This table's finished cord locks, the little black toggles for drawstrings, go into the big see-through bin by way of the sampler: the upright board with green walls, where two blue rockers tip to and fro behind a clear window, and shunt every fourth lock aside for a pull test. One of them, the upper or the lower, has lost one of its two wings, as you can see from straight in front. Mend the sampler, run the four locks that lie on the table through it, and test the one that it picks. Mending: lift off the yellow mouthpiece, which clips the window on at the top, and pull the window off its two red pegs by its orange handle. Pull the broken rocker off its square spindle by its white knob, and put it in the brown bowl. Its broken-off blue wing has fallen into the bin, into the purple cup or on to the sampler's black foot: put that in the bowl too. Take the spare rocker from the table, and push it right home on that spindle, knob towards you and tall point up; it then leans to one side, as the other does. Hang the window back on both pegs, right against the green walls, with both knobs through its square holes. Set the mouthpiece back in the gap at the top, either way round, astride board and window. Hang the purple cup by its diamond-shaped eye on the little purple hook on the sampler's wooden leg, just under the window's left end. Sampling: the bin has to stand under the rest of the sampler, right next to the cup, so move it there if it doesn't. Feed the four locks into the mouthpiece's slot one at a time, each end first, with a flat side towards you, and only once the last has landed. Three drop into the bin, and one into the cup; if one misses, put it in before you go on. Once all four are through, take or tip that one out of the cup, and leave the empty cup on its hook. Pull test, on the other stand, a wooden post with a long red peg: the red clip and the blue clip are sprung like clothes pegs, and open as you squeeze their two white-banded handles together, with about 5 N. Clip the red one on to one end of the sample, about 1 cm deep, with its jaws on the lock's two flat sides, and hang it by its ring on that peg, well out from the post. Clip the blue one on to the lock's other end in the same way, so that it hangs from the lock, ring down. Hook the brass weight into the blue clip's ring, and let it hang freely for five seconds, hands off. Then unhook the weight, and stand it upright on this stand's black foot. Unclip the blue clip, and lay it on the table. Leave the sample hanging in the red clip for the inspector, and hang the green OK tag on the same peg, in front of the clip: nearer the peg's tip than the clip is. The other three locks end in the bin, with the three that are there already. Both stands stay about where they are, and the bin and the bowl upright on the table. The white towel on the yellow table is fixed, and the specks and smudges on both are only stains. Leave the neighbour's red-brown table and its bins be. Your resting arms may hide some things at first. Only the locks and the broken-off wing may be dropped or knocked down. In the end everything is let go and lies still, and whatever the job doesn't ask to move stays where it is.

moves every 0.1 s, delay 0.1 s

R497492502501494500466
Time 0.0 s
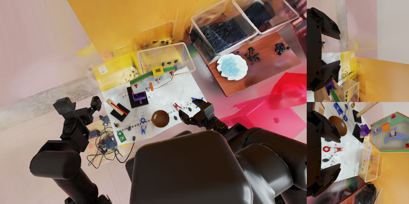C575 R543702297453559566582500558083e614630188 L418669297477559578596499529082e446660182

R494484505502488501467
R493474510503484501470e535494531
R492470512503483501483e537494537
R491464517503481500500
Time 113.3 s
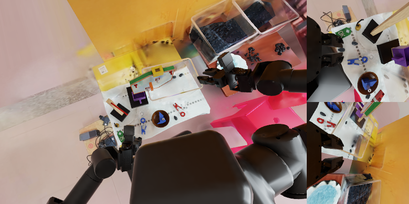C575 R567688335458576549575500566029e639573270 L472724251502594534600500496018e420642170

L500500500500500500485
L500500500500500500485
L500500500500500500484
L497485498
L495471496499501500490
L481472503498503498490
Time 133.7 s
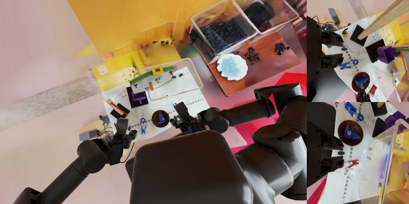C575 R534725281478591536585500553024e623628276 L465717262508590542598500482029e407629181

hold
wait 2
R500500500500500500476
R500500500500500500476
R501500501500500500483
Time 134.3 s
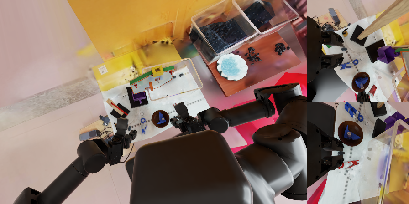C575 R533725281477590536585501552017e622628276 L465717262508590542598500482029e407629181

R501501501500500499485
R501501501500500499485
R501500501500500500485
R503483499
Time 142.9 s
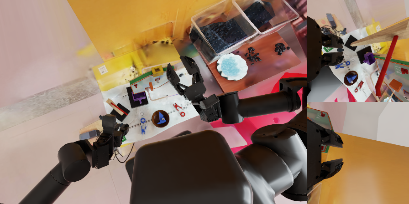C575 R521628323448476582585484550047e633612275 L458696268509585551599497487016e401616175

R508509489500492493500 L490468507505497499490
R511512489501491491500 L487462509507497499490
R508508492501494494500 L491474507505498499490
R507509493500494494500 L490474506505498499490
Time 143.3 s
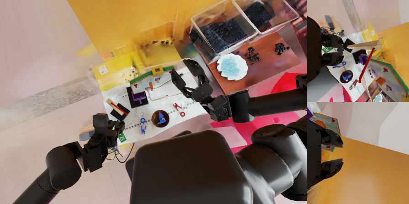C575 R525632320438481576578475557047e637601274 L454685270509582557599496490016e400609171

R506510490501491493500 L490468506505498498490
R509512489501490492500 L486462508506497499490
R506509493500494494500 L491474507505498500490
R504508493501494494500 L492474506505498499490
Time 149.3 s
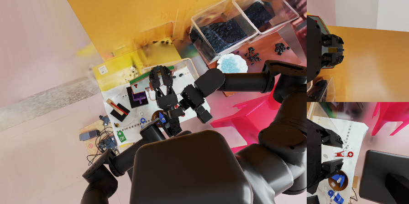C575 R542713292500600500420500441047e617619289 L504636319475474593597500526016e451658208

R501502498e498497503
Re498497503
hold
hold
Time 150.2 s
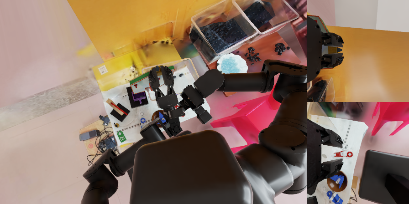C575 R543715292500600500420500440047e617618289 L504636319475473593596500527023e451658208

hold
hold
hold
hold
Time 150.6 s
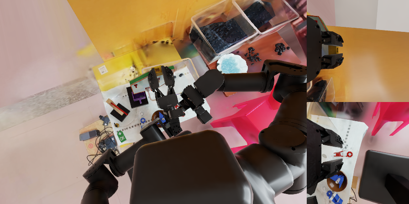C575 R543715292500600500420500440047e617618289 L504636319475473593596500527029e451658208

L497500488502503501500
L494501476503506501500
L490512471505508502500
L488520472506510502500
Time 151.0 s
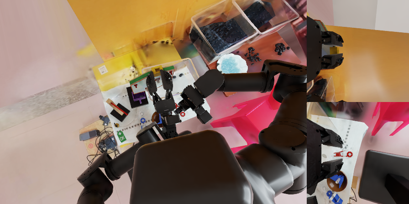C575 R543715292500600500420500440047e617618289 L503636315478471593597500523029e447658205

L486526475505510504500
L486527477503509503500
L488529477502508502500
L489530477501508502500
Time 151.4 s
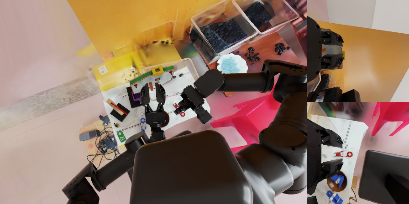C575 R543715292500600500420500440047e617618289 L498645303493462592600501508029e434654196

L492533480498508501500
L493535483496507500500
L495536483495506500500e497499484
L496537486492505499500e499500483
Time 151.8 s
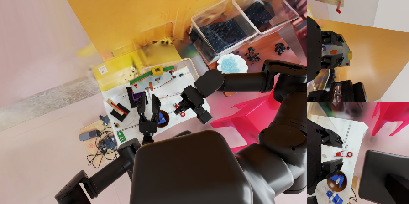C575 R543715292500600500420500440047e617618289 L495657296504464593600502497029e430652190

L497538488490504498500
L498536489490504498500
L498538490490502498500
L497539492489500498500
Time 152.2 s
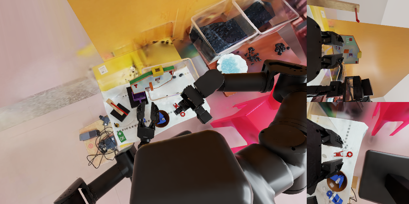C575 R543715292500600500420500440047e617618289 L494671291509476597600499490029e430652186

L498539493489500499500
L495537497490496499500
L491537501491491500500
L492531502493491500500
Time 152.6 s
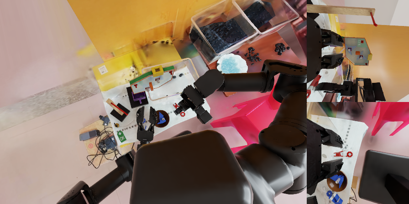C575 R543715292500600500420500440047e617618289 L492684289507488599600496493029e431653184

L490525505495489501500e519510496
L488520507496488502500e520510498
L490516506497489501500
L493509504498493501500
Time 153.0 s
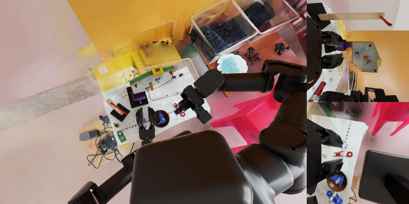C575 R543715292500600500420500440047e617618289 L488696291490496599599497510029e439657183

L495507503498494501500
L494507504499494501500
L495508504499495501500
L495507503499495501500
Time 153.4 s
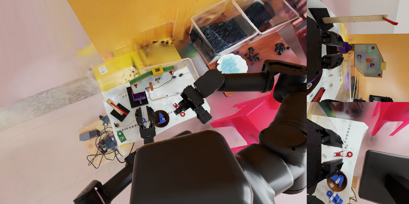C575 R543715292500600500420500440047e617618289 L486699293482498598598499518029e443659185

L495506503499495501500
L496506503499495501500
L495507503499495501500
L497505502499497500500
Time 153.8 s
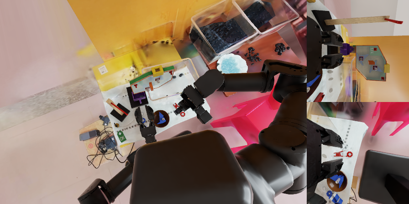C575 R543715292500600500420500440047e617618289 L484701294475499597597500525029e446660186

L498502500
L498501500
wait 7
L498502507502500501500
L496503514504500502500
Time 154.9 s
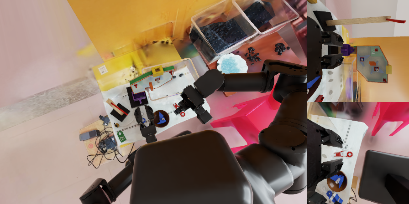C575 R543715292500600500420500440047e617618289 L484702294474499596596500526029e447661186

L496502517505500502500
L497500514504500502500
L498499511
L498497510
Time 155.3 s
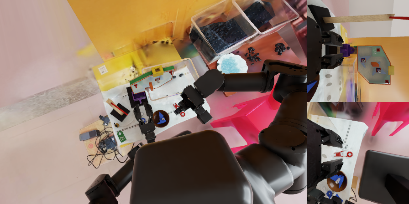C575 R543715292500600500420500440047e617618289 L482704299473494596596501527029e452662191

L498497510
L498497509
L498497509
L498498509
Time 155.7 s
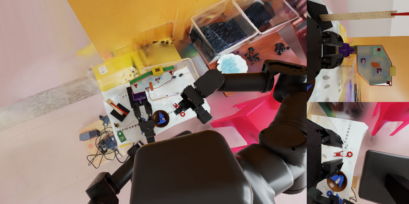C575 R543715292500600500420500440047e617618289 L481704302473494596596501527029e452662193

L499498506
L500498503
L501498502
L501498502
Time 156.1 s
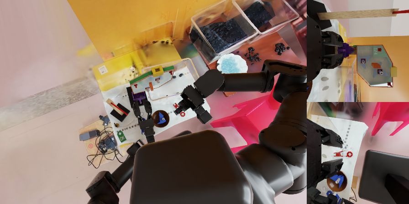C575 R543715292500600500420500440047e617618289 L481703304473494596596501527029e452662194

L501498501
L500498501
L500498501
L500498501
L500499501
hold
hold
L500498501
L500498501
L500499501
L500499501
L500499501
L501498501
L501498501
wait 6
L500500501500500500471
L500500501500500500471
L500500500500500500478
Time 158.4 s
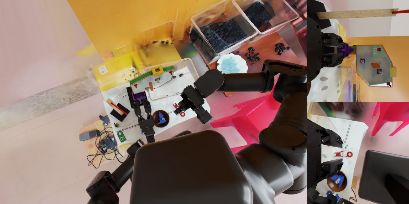C575 R543715292500600500420500440047e617618289 L481703304473493596596501527015e452662194

L500501500500500500492
L500501500500500500492
L500501500500500500491
L500496501
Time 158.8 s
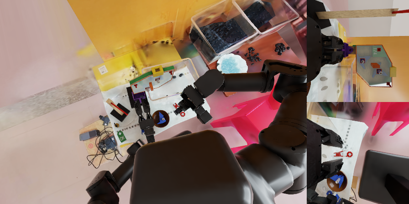C575 R543715292500600500420500440047e617618289 L481703304473493596596501527009e452662194

L499491501
L502492490
L504497478
L506502468497502497491
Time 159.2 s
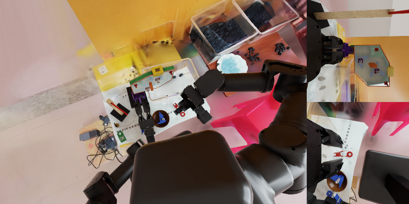C575 R543715292500600500420500440047e617618289 L481700302473493596596501527009e449661192

L505503464495503493491
L498502465492505489491
L495502468490507486491
L491501470489507485491
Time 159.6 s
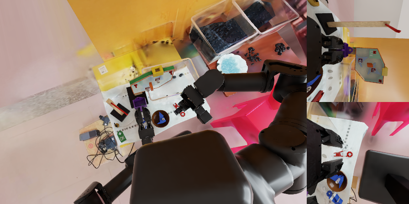C575 R543715292500600500420500440047e617618289 L483700291477501597597494523009e443659183

L492500470489507485491
L492499469489507485491
L491500469489507485491e469472472
L491500470489507485491e471469474
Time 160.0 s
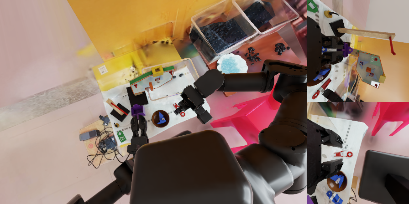C575 R543715292500600500420500440047e617618289 L479700279492522597596474514009e427648172

L490499470489507485491
L491499471490507485491
L492499472490506485491
L492499473490506485491
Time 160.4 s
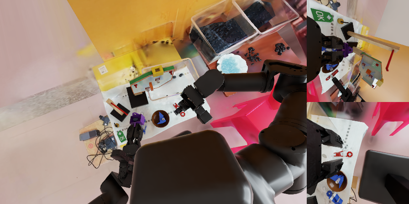C575 R543715292500600500420500440047e617618289 L476700267508536593589456509009e416635163

L493498474490506485491
L494499474490506485491
L496500475490507485491
L497501477490507485491
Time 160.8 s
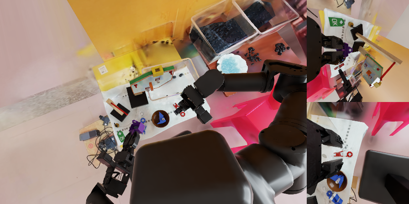C575 R543715292500600500420500440047e617618289 L475700257527545585578438508009e408621159

L498500479491506485491
L499500479492506484491
L499501480492506484491
L496515488491504488491
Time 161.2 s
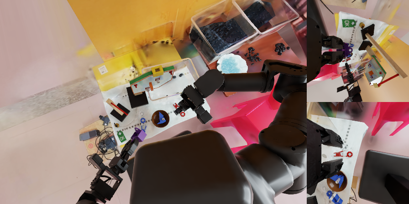C575 R543715292500600500420500440047e617618289 L476700248544547577564424510009e405610157

L494529496492502491492
L493521504490501489491
L492507507487500487491
L488497513487499488491
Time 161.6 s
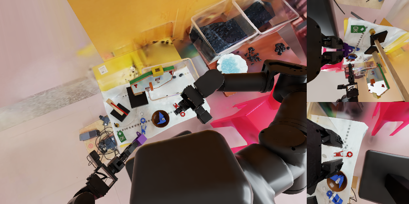C575 R543715292500600500420500440047e617618289 L475708244557549566548415521009e404610159

L488498512487499488491
L488499511487499488492
L489500511487500487492
L490500511487500487492
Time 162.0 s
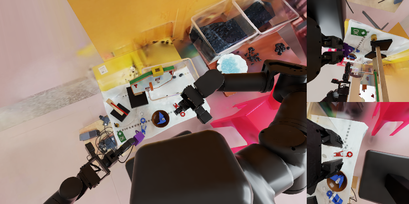C575 R543715292500600500420500440047e617618289 L472707247565550557534414537009e402610162

L489500512487499488492
L490501512487499487492
L490503511487499487492
L490504511486499487492e506525521
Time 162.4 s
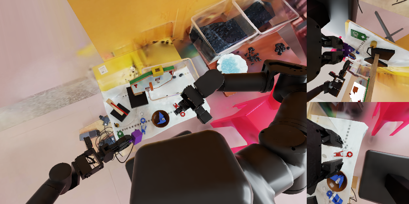C575 R543715292500600500420500440047e617618289 L470707250574547547518418554009e402615169

L490504511486500487492e508526523
L494503508493499492492
L495503507494499494492
L495502506491499492492
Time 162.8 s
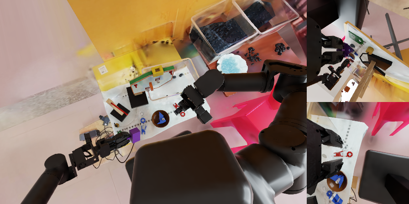C575 R543715292500600500420500440047e617618289 L467709253582542539505427568009e405625178

L494503507491499492492
L495504505491500492492
L495504505491500491492
L495504506491499491492
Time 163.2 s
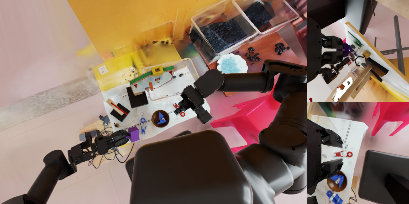C575 R543715292500600500420500440047e617618289 L465710255587536534497436577009e408630186

L496503504494499495492
L498502501
hold
hold
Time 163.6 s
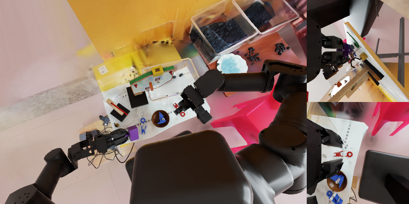C575 R543715292500600500420500440047e617618289 L464711256589533532492442581009e410633191

hold
L501499499504500504492
L503498497508500508492
L504495494512500511492
L506495492514500512492
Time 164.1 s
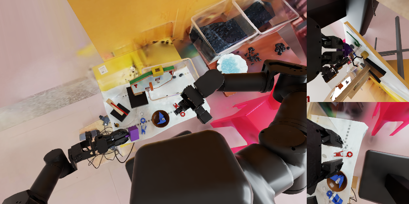C575 R543715292500600500420500440047e617618289 L465710255586538535497436576009e408630186

L507494492514500513492
L508494492514500513492
L507493492514500513492
L507495491514500513492
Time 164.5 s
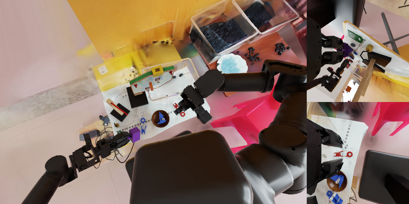C575 R543715292500600500420500440047e617618289 L467709253578545543511422562009e404621173

L508496491514500513492
L509497490514500513491
L509497490514500512492
L509499489513501512491
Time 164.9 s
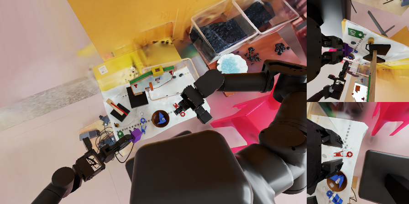C575 R543715292500600500420500440047e617618289 L469707251569549554527414544009e403614165

L509500489513501513491
L509500490513500513491
L510500489513500512491
L511500488513500512491
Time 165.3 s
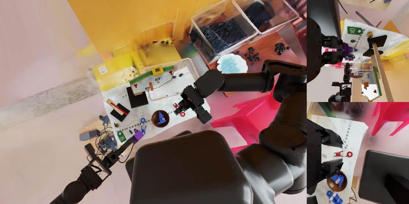C575 R543715292500600500420500440047e617618289 L472707248559550563544414527009e403610160

L509500490513499513491
L508500492512498513491
L506498497510496513491
L505497501509494514491
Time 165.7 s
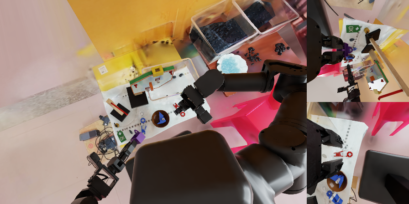C575 R543715292500600500420500440047e617618289 L473707246548548574560421512009e405613157

L504496504509493514492
L504496504509493514491
L502497505509493514491
L503497506509493514491e518525492
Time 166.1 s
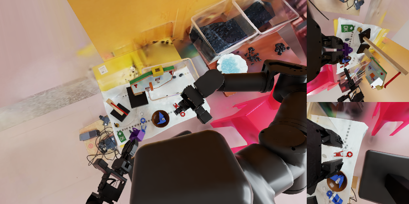C575 R543715292500600500420500440047e617618289 L474706248532546583573433509009e409618155

L504497510509492515492e521528493
L503496513509492515491
L505495518510493514492
L505496521510493514492
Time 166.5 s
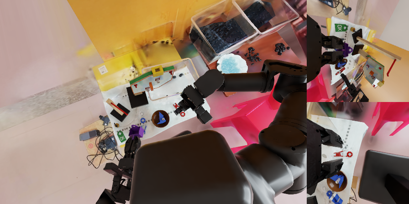C575 R543715292500600500420500440047e617618289 L475704253511539591587451510009e417631154

L507496525510493515492
L507496528510493515492
L509496532511493515492
L509496535511493515492
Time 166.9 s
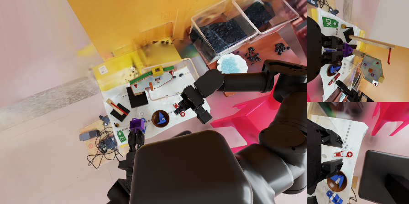C575 R543715292500600500420500440047e617618289 L477703261496528596593467513009e426642156

L510496537510493514492
L509496537510494514492
L506497525507496509492
L505498526507496509492e527516515
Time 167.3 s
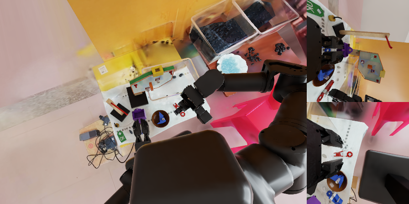C575 R543715292500600500420500440047e617618289 L482702276483511598597485519009e441655165

L506498528507495511492e531517519
L506498524506495509492
L501499520504497506492
L498499519503498504492
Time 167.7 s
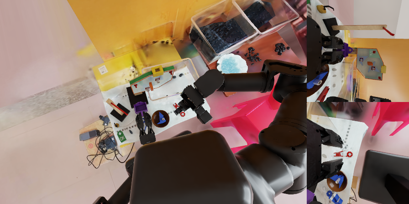C575 R543715292500600500420500440047e617618289 L484702285477500597597496523009e451660171

L497497518503498503492
L498497515502499502492
L498497512
L499498510501499501492
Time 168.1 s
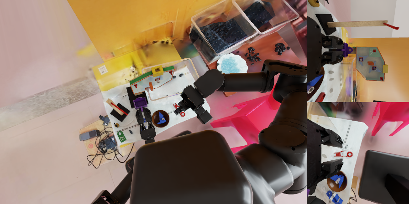C575 R543715292500600500420500440047e617618289 L484701292475497597597499525009e454662176

L499500509
L499499508502499502492
L498499508
L499498507
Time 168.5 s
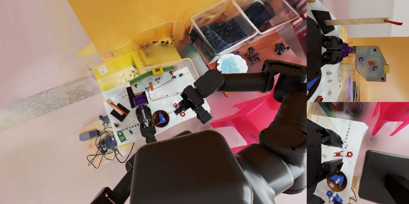C575 R543715292500600500420500440047e617618289 L484701295474495596597500526009e455662179

L499498505
L499499502
hold
hold
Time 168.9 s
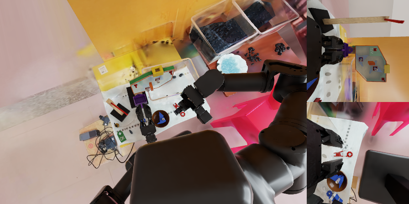C575 R543715292500600500420500440047e617618289 L483701296474494596596501526009e456663181

hold
L498499507
L496499514
L496498511
L497499510
L498501510
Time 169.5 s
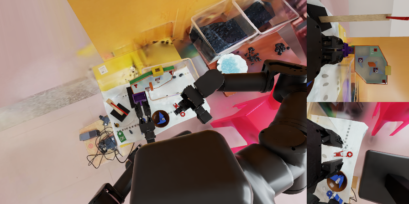C575 R543715292500600500420500440047e617618289 L482701300474494596596500526009e456663183

L497499511
L497499509
L497500508
L499503505
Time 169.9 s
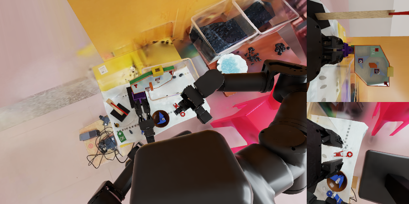C575 R543715292500600500420500440047e617618289 L481701303474494596596500526009e456663185

L499506502
L500506501
L500503501
hold
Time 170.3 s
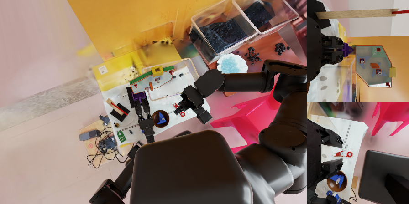C575 R543715292500600500420500440047e617618289 L481702304474494596596500526009e457663186

hold
hold
R500509500
R500515500500499500500
R501517497
